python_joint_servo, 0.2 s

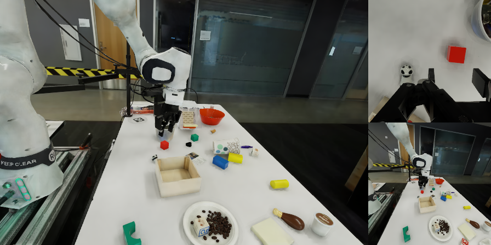R joints 6 4 17 -143 11 143 61, 412 196 101, -11 12 -99, 73 68 0, 56. Camera 351 -505 463, 18 90 -40, 98 -16 9
arm.servo_j([0.100, 0.068, 0.291, -2.494, 0.197, 2.501, 1.059])
arm.gripper.move(0.056)

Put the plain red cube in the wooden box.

arm.servo_j([0.112, 0.136, 0.295, -2.464, 0.204, 2.545, 1.135])
